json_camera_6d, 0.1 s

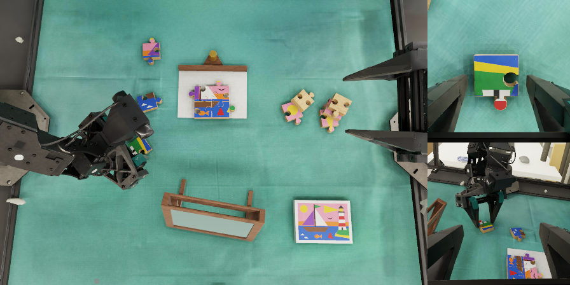R 188 -50 412, -100 2 5, -2 -100 3, 65. L -162 11 653, 33 -5 94, 61 77 -17, 50. Camera 664, 0 -19 -98
{"right": {"position": [0.188, -0.050, 0.412], "rotation": [-0.047, -0.029, -0.998, -0.018, -0.999, 0.030], "gripper": 0.065}, "left": {"position": [-0.162, 0.011, 0.653], "rotation": [0.723, -0.631, -0.282, 0.609, 0.774, -0.171], "gripper": 0.050}}

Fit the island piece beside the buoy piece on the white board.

{"right": {"position": [0.188, -0.050, 0.412], "rotation": [-0.047, -0.029, -0.998, -0.018, -0.999, 0.030], "gripper": 0.065}, "left": {"position": [-0.163, 0.011, 0.656], "rotation": [0.727, -0.629, -0.275, 0.609, 0.776, -0.164], "gripper": 0.050}}
